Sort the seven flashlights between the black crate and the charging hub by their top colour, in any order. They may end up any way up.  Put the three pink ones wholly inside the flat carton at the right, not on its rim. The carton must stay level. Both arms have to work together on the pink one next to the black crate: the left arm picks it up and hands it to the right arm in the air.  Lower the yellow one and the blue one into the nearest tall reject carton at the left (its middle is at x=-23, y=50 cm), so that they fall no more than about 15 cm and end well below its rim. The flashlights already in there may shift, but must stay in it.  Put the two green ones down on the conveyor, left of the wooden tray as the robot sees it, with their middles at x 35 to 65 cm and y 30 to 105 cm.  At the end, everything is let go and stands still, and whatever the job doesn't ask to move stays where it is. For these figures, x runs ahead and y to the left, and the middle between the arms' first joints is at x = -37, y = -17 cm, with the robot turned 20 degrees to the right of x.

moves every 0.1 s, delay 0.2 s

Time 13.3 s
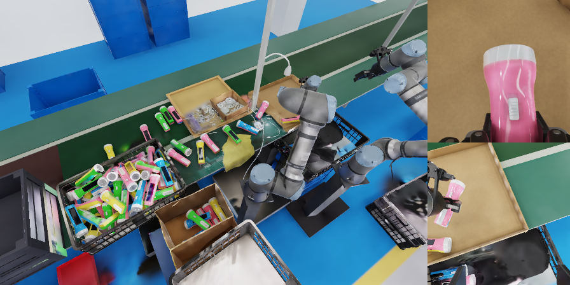C553 R711692505493588547598498519087 L657773553506588546599500487042

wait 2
L500505500
L500510500
L500515500
L500519500
L500521500
L501521500
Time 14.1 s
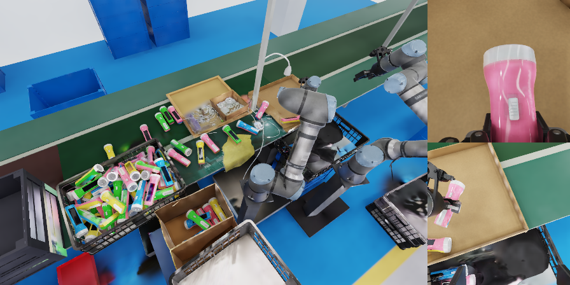C553 R711692505493588547598498519087 L657776553506588547599500487042

L501521500
L501521500
L501522500
L500522500
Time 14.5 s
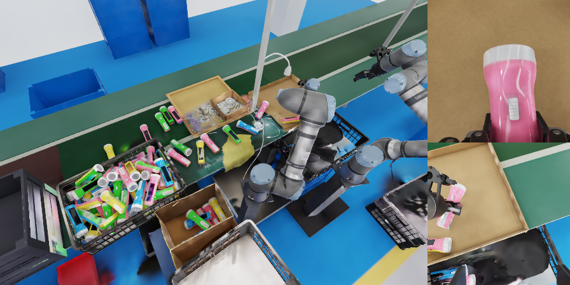C553 R711692505493588547598498519087 L657780553506588547599500487042

L500522500
L500522500
L501520500
L501518500
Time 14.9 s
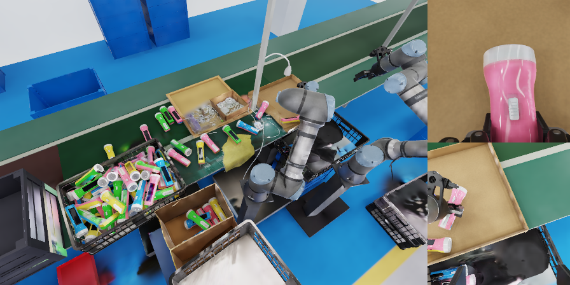C553 R711692505493588547598498519087 L657784553506588547599500487042

L501513500500500500514
L500510500500500500514
L500507500500500500514
L500505500500500500514
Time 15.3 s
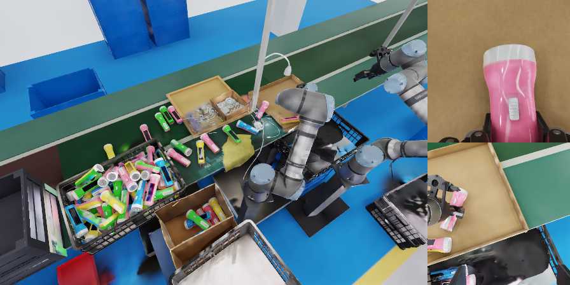C553 R711692505493588547598498519087 L657788553506588547599500487042

L499484498499500500513
L498464496499499500500
L486449482497493500500
L476438470495487500500
